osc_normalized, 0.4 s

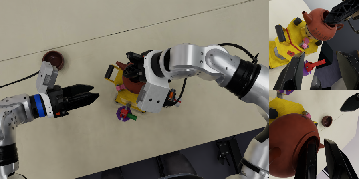R 306 9 223, 17 58 -79, 23 76 61, 12. L 287 99 212, 10 -96 -26, -60 -27 75, 44. Camera 139 34 833, 21 -5 -98, -22 -97 0

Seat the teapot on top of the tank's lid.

[0.000, 0.007, -0.012, -0.002, 0.011, 0.004, 1.00, 0.000, 0.000, 0.000, 0.000, 0.000, 0.000, -0.09]
